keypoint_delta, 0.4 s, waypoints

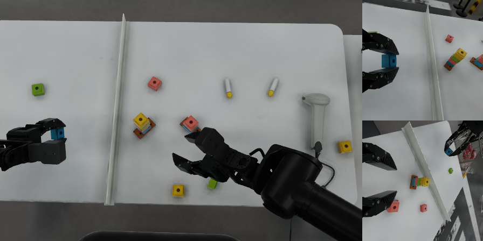R 4 1049 265, -61 68 41, 56 1 83, 52. L -329 1061 310, 30 84 46, 2 47 -88, 31. Camera 1155, 0 95 31, 100 0 0

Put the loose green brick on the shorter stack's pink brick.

R578521453495498484477497485 L543499495558447547531460519
